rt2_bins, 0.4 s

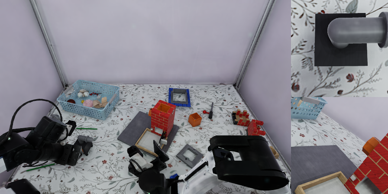R 191 26 98, 97 21 -7, 22 -81 55, 93. L 183 319 96, 52 -11 -84, -24 -97 -2, 90. Camera -184 17 678, 77 1 -64, 1 -100 -1

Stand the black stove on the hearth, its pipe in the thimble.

0 128 128 128 128 128 128 0 128 127 129 127 128 127 6
